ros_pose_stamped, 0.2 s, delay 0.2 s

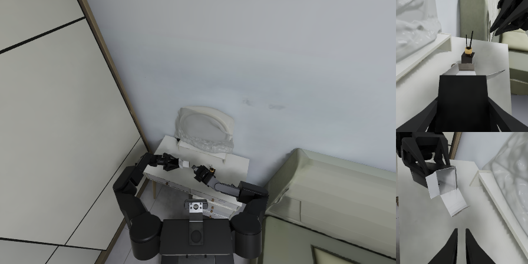R 425 15 185, 70 56 -44, 71 -63 32, 9. L 492 153 143, 0 -97 -22, -100 0 0, 50. Camera -78 -11 1206, 63 0 -78, -1 -100 -1
right_pose: {position: {x: 0.4248, y: 0.0146, z: 0.1854}, orientation: {x: -0.736, y: -0.424, z: -0.520, w: 0.083}}
right_gripper: {position: 0.0091}
left_pose: {position: {x: 0.4921, y: 0.1534, z: 0.1429}, orientation: {x: 0.555, y: -0.552, z: 0.439, w: 0.441}}
left_gripper: {position: 0.0498}

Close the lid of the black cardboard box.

right_pose: {position: {x: 0.4146, y: 0.0712, z: 0.1684}, orientation: {x: -0.700, y: -0.450, z: -0.547, w: 0.086}}
right_gripper: {position: 0.0000}
left_pose: {position: {x: 0.4921, y: 0.1534, z: 0.1428}, orientation: {x: 0.555, y: -0.552, z: 0.439, w: 0.441}}
left_gripper: {position: 0.0465}
